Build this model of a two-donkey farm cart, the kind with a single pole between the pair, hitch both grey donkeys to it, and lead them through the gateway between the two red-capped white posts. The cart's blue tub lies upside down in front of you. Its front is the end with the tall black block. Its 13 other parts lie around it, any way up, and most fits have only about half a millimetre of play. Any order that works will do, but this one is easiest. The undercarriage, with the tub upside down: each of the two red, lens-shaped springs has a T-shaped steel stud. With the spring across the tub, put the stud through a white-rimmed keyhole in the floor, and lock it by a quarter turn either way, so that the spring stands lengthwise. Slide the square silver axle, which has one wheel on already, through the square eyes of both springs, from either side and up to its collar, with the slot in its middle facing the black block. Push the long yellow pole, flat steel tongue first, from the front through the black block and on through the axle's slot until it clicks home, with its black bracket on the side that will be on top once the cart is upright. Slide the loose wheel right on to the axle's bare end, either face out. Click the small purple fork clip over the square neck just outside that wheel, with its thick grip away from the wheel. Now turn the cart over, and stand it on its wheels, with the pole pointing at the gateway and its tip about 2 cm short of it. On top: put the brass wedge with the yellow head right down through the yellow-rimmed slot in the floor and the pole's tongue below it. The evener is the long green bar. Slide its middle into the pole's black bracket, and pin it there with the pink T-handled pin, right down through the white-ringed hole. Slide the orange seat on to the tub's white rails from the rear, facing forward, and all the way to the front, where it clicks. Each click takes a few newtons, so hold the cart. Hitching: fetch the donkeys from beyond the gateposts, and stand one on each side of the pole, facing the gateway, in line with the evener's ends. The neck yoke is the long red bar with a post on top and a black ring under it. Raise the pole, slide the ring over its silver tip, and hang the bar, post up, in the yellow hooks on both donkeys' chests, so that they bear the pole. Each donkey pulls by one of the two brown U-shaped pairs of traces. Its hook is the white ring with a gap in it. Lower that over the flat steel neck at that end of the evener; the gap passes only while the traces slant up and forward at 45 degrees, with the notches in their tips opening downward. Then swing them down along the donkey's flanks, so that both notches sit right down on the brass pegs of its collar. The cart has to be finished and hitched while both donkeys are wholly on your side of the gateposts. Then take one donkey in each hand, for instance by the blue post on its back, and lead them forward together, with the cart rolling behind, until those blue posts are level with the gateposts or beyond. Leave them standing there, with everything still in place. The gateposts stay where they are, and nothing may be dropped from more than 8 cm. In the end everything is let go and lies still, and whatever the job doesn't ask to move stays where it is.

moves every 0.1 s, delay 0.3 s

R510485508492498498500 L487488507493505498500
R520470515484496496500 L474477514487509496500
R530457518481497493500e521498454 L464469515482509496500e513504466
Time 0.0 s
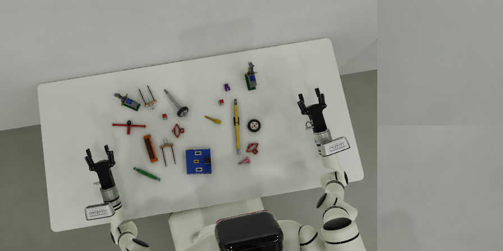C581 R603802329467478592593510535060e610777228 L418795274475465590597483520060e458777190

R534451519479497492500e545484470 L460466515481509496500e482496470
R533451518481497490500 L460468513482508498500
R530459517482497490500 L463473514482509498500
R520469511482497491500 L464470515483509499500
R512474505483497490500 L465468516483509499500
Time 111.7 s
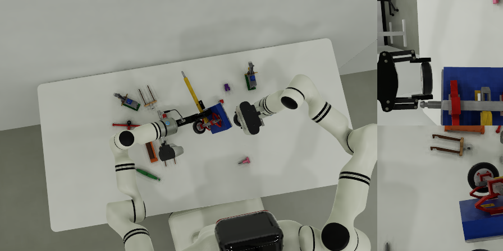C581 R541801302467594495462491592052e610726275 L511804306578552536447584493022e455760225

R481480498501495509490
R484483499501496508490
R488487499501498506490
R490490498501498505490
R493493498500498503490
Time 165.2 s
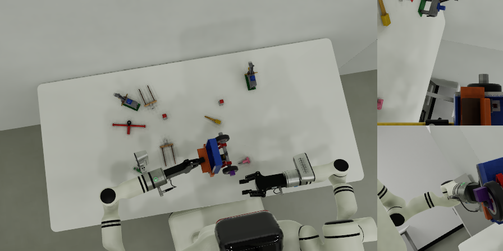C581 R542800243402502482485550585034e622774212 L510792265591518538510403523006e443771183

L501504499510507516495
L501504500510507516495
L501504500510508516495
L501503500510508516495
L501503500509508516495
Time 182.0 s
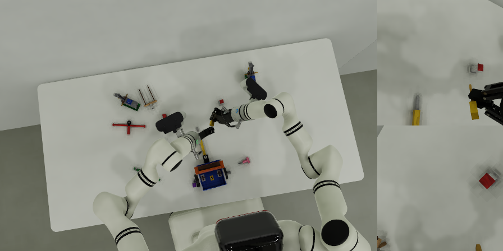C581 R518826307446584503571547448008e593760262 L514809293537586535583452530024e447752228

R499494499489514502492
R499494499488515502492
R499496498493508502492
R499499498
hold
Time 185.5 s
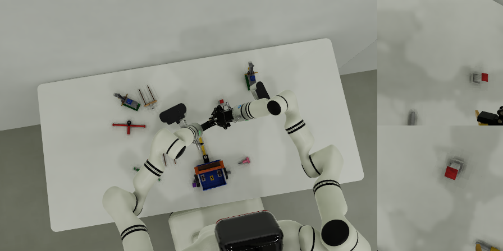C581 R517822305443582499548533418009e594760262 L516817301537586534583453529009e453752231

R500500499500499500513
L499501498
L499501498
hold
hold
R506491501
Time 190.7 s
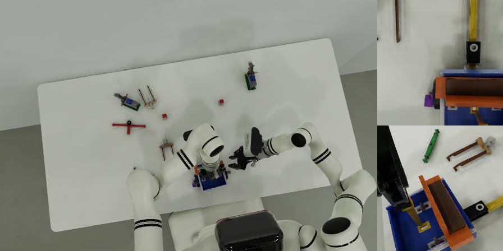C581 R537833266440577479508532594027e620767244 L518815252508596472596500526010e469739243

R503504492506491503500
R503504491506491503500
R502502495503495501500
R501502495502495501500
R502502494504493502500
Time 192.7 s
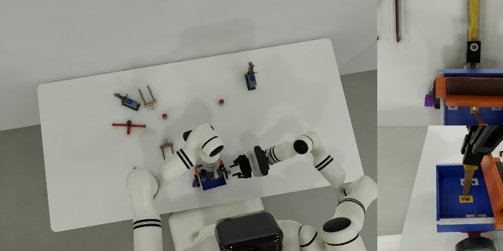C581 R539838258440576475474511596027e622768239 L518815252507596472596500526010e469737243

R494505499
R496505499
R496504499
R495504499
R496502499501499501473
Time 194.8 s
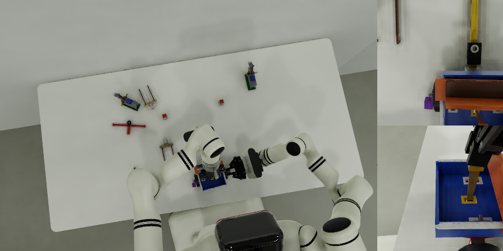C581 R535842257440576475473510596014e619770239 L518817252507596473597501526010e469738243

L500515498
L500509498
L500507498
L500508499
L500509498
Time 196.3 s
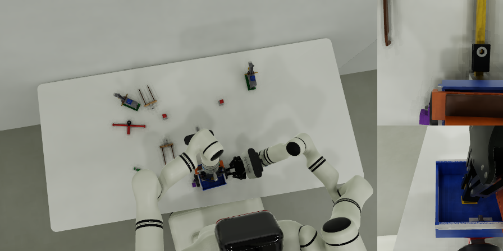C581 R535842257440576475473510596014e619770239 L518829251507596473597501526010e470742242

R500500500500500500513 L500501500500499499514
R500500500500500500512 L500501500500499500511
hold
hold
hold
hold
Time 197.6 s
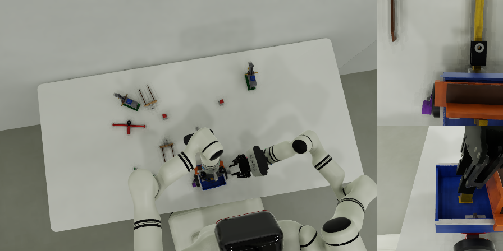C581 R539837259440576475473510596026e622767240 L518822251507596473596500527022e468739242

R488480506502500496500 L475496496
R488479506502500496500 L481502498501493501500
R487475507501503493500 L482507498501489501500
R481468509502502494500 L477510499501488502500
R488480506502500496500 L485506500501492501500
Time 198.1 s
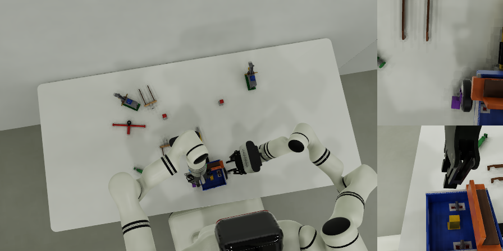C581 R534825262446581478479513597026e620763249 L507818248507596474595501531022e456737240

R485482508502501495500 L487506500501492501500
R480480510501504492500 L485509500502489501500
R473474511503504492500 L481511499502487501500
R483483507502502494500 L487507499501492501500
R480487508502502494500 L487507500501492501500
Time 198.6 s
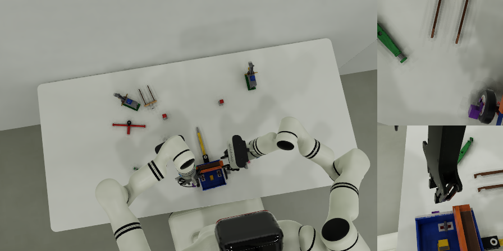C581 R527814266454587482487514598026e610757260 L499821248509597478588502547022e448739236

R475487511502505490500 L486509500501489501500
R468483512503504490500 L480511499501487501500
R481490507502502494500 L488506499501492500500
R494496502 L484509499501489501500
L478513500502483501500
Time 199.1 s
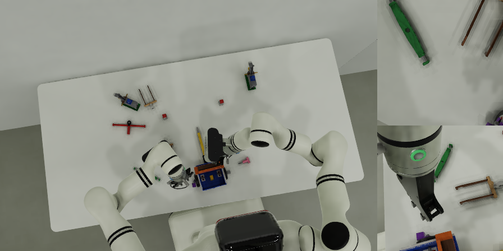C581 R515805271466593488498512599026e592748271 L492826247511598482578503563022e440742229

L473515498501482501500
L477513498501485500500e485510476
L482510499501488500500e489509479
L490506499501493500500
L493504500501494500500
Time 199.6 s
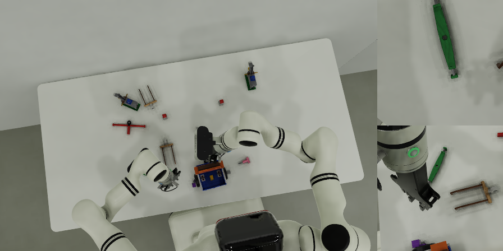C581 R512804272469595490500511599026e585744272 L482831247514598487560502580022e433744221

L493504501501493500500
L490505500500493500500
L493504500500495499500
L493503500500495500500
L494503500501495500500
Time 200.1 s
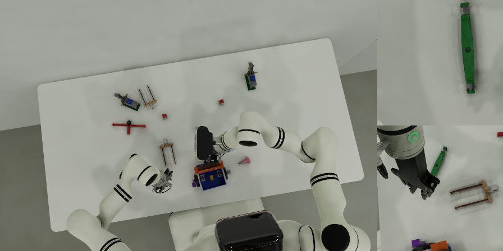C581 R512804272469595489500511599026e585744272 L476835246515598491548501588022e430747214

L494503501501495500500
L494503501500496500500
L497502501
L499500501
hold
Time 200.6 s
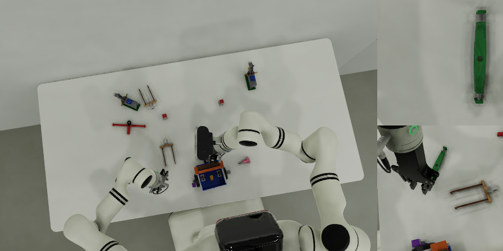C581 R512804272469595490500511599026e585744272 L473836246516598492541501591022e428747211

hold
L487503507
L474506513
L477505510
L480505509
L479506511
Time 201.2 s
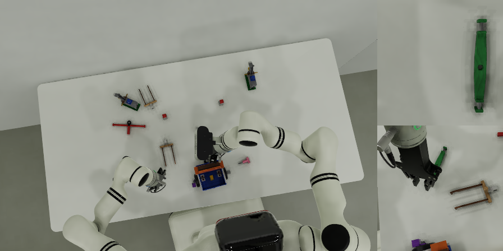C581 R512804272469595490500511599026e585744272 L469837248516598492541501591022e428747211

L478505511
L486506508
L489508506
L492508505
L497505504
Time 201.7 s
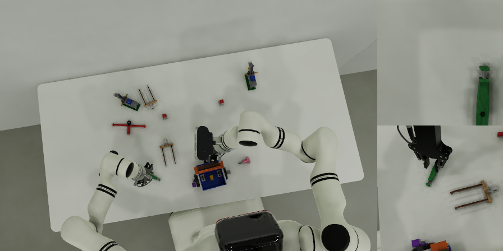C581 R512804272469595490500511599026e585744272 L458841252515598492540501592022e427746211

L501505502
L503506501
L502507500
L501507499
L501507499
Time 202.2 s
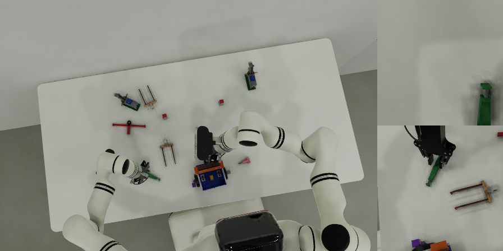C581 R512804272469595490500511599026e585744272 L455844254516598492540501592022e428747211

L501507499
L501505499501500499478
L501503499501500499478
L500502499500500500487
L500501499500500500487
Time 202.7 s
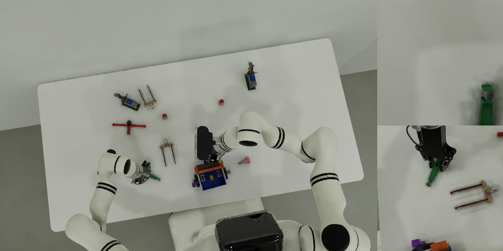C581 R512804272469595490500511599026e585744272 L456847254516598493540500592018e429749211

L500501499500500500487
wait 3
R511510499 L502489500
R522520498 L504477501499499499490
R525522498 L503475504
R513512499 L514480508499495497490
R503503499 L526483511498492493490
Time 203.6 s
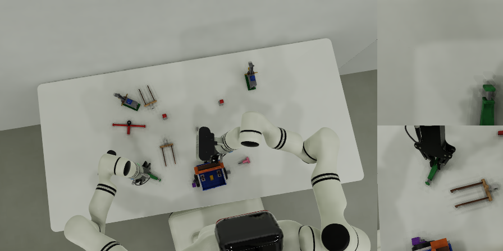C581 R514806272469595490499511599026e587745272 L457845254517598493539500592014e428748211

L533483513498492491490
L521490508498495495490
L522490508498495495490
L528487510497492493490
L535484513497491492490
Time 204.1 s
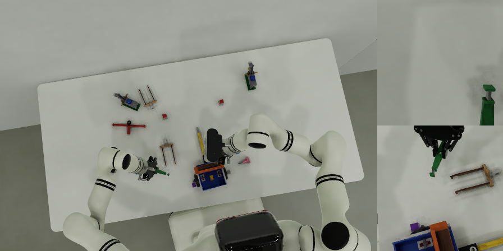C581 R519810271469595489500511599026e592749270 L466835258526596492529500596014e429746214

L522490508498495495490
L522490508498496495490
L528488510496493493490
L534485512496492492490
L523489508497495495490
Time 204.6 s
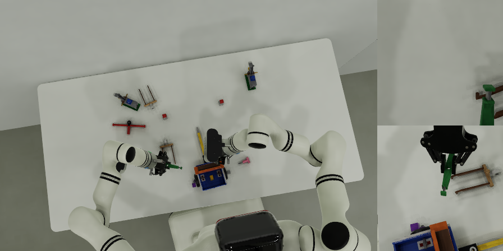C581 R519810271469595490500511599026e592749270 L477830262536593492518501598014e432746218

L518491507498497495490e509505506
L517492507498496495490e509505505
L517494504497496496490
L514493504498497497490
L512494504499498498490
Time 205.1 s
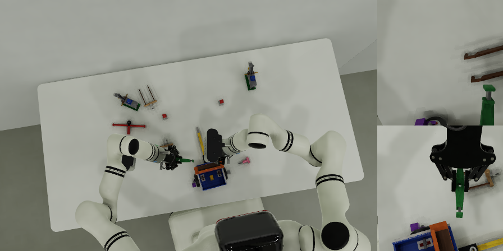C581 R519810271469595490500511599026e593749270 L489825267547588491506506600014e437747223

L510495504499498498490
L509495504499499498490
L508496503499499498490
L508496503499499498490
L508496503499498498490
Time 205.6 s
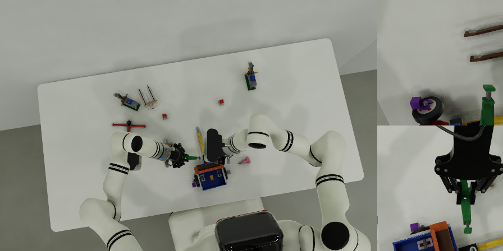C581 R519810271469595490500511599026e593749270 L495823269551586491502509600014e439748225

L506496502
L503498501
L502498501
L502498501
L502498501
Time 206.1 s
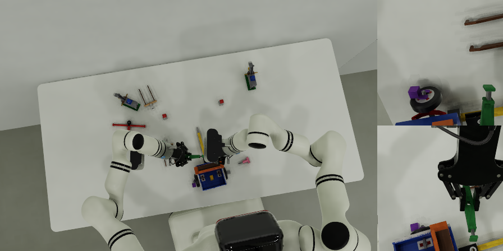C581 R519810271469595490500511599026e592749270 L497822270553584491500511599014e440748226

L501498501
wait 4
R488504500
R479507499
R477506498
R487503500
R491505500
R491507500
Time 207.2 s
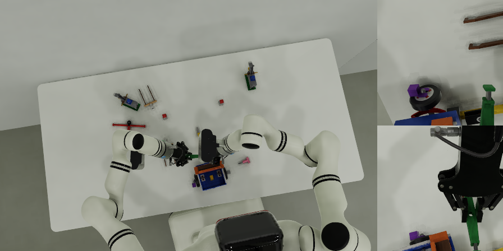C581 R514812271469595489500511599026e588749270 L498821270553584491500511599014e440748226

R491507499
R493506500
R494505500
R496505499
R497506499
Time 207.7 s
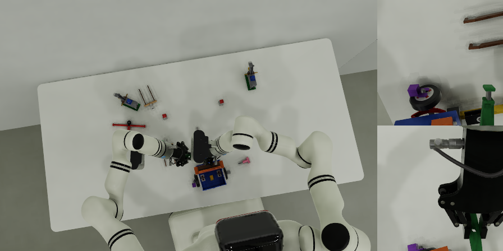C581 R509815271469595489500511599026e584750269 L498821270553584491500511599014e440748226

R498507500
R499505500
R500502500500500500474
R500501500500500500474
R500500500500500500484
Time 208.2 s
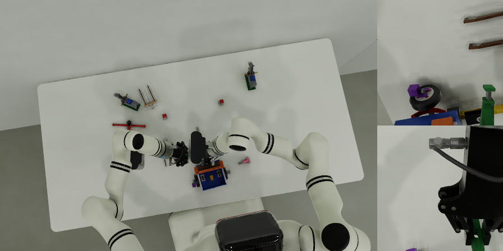C581 R507818270469595490500511599026e582751268 L498821270553584491500511599014e440748226

R500500500500500500491
R500500500500500500491
R500500500500500500491
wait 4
L500501500500500500516
L500501500500500500516
L500501500500500500513
hold
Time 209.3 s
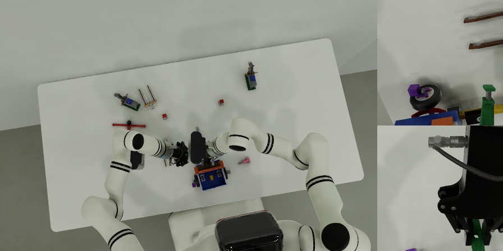C581 R507818270469595490500511599010e582751268 L498821270553584491500511599014e440748226

hold
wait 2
L495491501
L489481502
L487478504
L487480503
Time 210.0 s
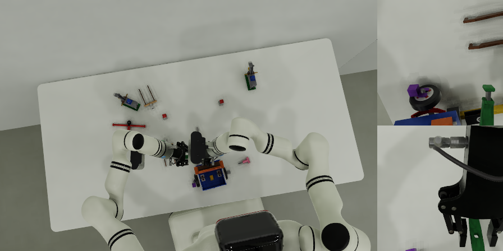C581 R507818270469595490500511599010e583751268 L497821270553584491500511599028e440747226

R508511505499496506491 L501493491501494494492
R515522510498493512491 L514504481502488488492
R524529514497494513491 L517512472500486486494
R522528512497494513491 L518511474500486486500
R521527512497495513491 L518510475500487485500
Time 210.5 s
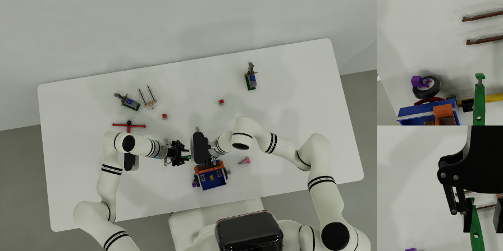C581 R508820271464592487493511599010e586753267 L496814269558581496495509599024e436747221

R518524511497496512491 L516509477499488486500
R514518508497499508491 L512506484499491490500
R509514505498499506491 L506502493500496496500
R505513504499498506491 L502500498
R506513504499499504491
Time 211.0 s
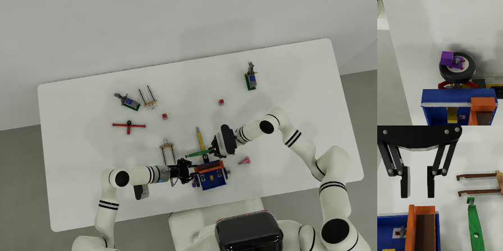C581 R518834277446582478477511597010e600761260 L504818257575565511477511597020e433760198

R504510503499500503491
R502506502
R501505501499500501491
R500505500
R499506500
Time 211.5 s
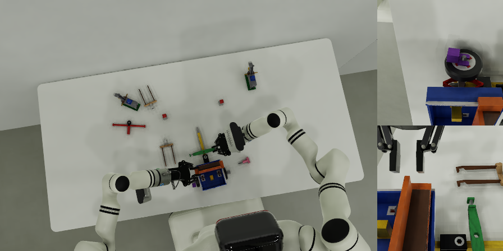C581 R521840279441577476473510596010e600763258 L505819256576564512475511596020e433762194

R498506501
R499506501
R499503501
hold
hold
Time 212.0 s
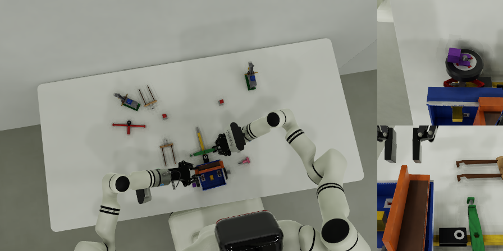C581 R521843279441576475473510596010e599764258 L505819256576564512475512596020e433762194

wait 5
R500500499 L503504501
L507507501499500499500
L508506502
L507504502
L506504502
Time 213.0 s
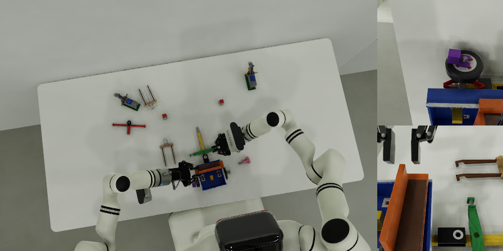C581 R521843279440576475473510596010e598764258 L506820256576564512474512596020e434762194

L506504501
L505503502
L505503502
L505503501
L504502501500500500480
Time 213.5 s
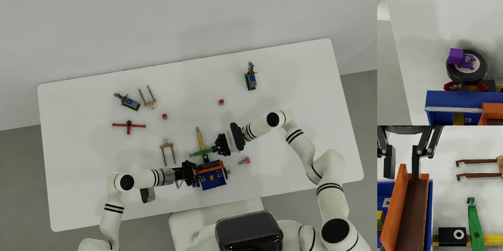C581 R521844279440576475473510596010e598764258 L509822257577563512475513596020e436764195

L502501501500500500480
L501500501500500500490
L501500501500500500495
L501500500500500500495
L501500500500500500495
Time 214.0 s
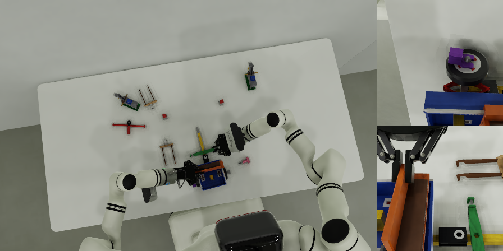C581 R521844279440576475473510596010e598764258 L510823257576563512474513596006e436765196

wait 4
R501501499
R502502498499501501491
R503502497
R502501497
R502500496
R503500495
R503500495
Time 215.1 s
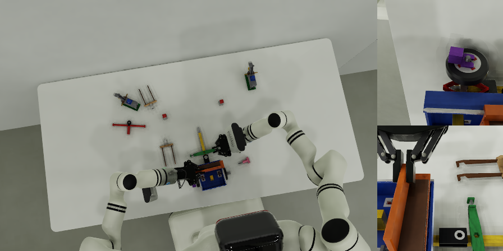C581 R521844278439575475474511596010e599765257 L510823257576563512474513596006e437765196

R503500495
R502500494
R503500495
R503500495
R503500495
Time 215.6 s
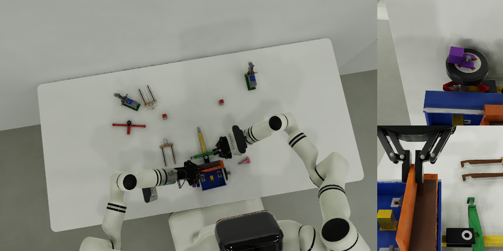C581 R522843276439575475474511596010e601765256 L510823257576563512474513596006e437765196

R502500496
hold
hold
hold
hold
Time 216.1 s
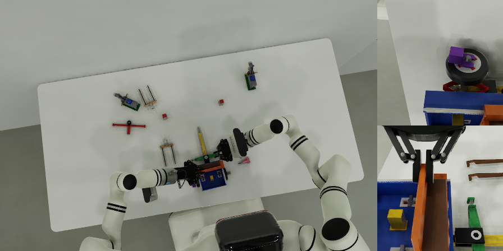C581 R523843274439575475474511596010e603766254 L510823257576563512474513596006e437765196

R502500500
R502499500
hold
hold
hold
hold
R499500499
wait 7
R499500500500500500514 L500499500500500500514
R500500500500500500513 L500500500500500500513
R500500500500500500511 L500500500500500500511
hold
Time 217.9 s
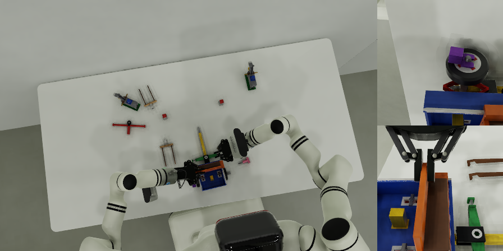C581 R523843274440576475474511596010e604766254 L510823257576563512474513596006e437765196

hold
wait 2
R506492502 L492493499
R512484505 L484487498
R515483507 L481486497
R514484506 L483488497
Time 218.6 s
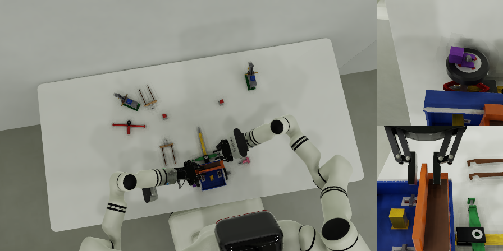C581 R523843274440576475474511596022e604766254 L510823257577563512474513596018e436764196

R523489503503499495495 L489492500505504501500
R533493502506498490495 L494495503509508502500
R537496500506497488500 L497496503509508502500
R537496501506497488500 L496496504509508501500
R537495501507497488500 L496497504510509501500
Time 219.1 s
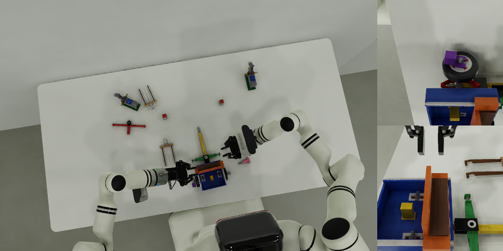C581 R532835276443579477474510596020e611763255 L503817256576564512478508597018e432761194

R536495501507497488500 L496497505509509502500
R535497499507497486500 L496496505511510502500
R534499497508496483500 L494495506513512502500
R523502494509495482500 L494495506513513502500
R513505493509495483500 L494494507514513502500
